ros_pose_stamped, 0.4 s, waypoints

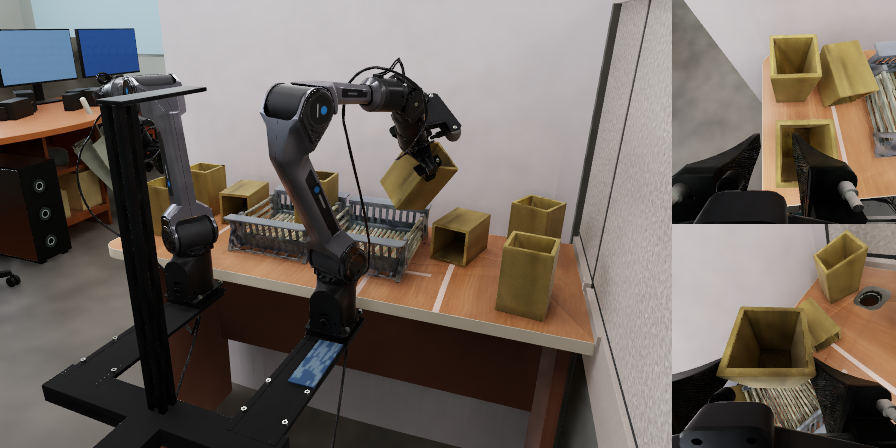R 310 -225 242, 71 -3 -71, -56 -64 -53, 91. L 266 459 167, 47 -3 -88, -7 -100 0, 39. Camera -770 -462 515, 87 35 -36, 37 -93 0
right_pose: {position: {x: 0.3100, y: -0.2248, z: 0.2423}, orientation: {x: -0.834, y: 0.397, z: -0.353, w: 0.148}}
right_gripper: {position: 0.0906}
left_pose: {position: {x: 0.2661, y: 0.4594, z: 0.1668}, orientation: {x: 0.970, y: -0.031, z: 0.241, w: 0.010}}
left_gripper: {position: 0.0394}

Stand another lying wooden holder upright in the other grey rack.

right_pose: {position: {x: 0.3330, y: -0.1876, z: 0.2337}, orientation: {x: -0.898, y: 0.167, z: -0.403, w: 0.063}}
right_gripper: {position: 0.0493}
left_gripper: {position: 0.0383}
